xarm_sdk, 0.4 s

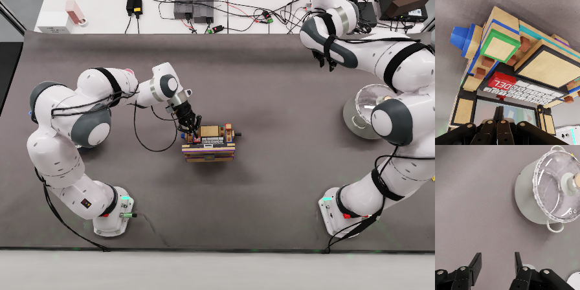R 547 -437 288, -19 -36 -92, -72 -58 37, 47. L 294 142 110, -61 -38 -70, 53 -84 -1, 0. Camera -154 26 1214, 34 1 -94, 1 -100 -1
right.set_servo_cartesian([547.3, -437.2, 288.5, 157.8, -8.6, -47.9])
right.set_gripper_position(451)
left.set_servo_cartesian([293.6, 142.3, 109.9, -179.5, 46.0, 32.7])
left.set_gripper_position(4)

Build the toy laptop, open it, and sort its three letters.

right.set_servo_cartesian([562.7, -497.4, 278.0, 157.4, -4.2, -52.4])
right.set_gripper_position(446)
left.set_servo_cartesian([293.5, 142.5, 110.0, -179.5, 46.0, 32.7])
left.set_gripper_position(0)
